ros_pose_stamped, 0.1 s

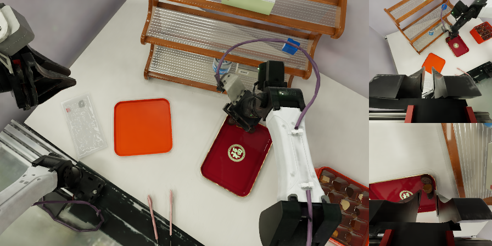R 434 -42 55, 5 37 -93, 99 -10 2, 36. L 207 283 372, 80 -36 -48, -40 -92 1, 20. Camera 150 -1 762, 24 14 -96, 53 -85 1
right_pose: {position: {x: 0.4341, y: -0.0420, z: 0.0545}, orientation: {x: -0.729, y: -0.658, z: -0.146, w: 0.121}}
right_gripper: {position: 0.0357}
left_pose: {position: {x: 0.2073, y: 0.2829, z: 0.3723}, orientation: {x: 0.842, y: -0.174, z: 0.500, w: 0.109}}
left_gripper: {position: 0.0200}

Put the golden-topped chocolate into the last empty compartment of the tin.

right_pose: {position: {x: 0.4315, y: -0.0448, z: 0.0320}, orientation: {x: -0.730, y: -0.658, z: -0.138, w: 0.125}}
right_gripper: {position: 0.0358}
left_pose: {position: {x: 0.2073, y: 0.2829, z: 0.3723}, orientation: {x: 0.842, y: -0.174, z: 0.499, w: 0.110}}
left_gripper: {position: 0.0198}
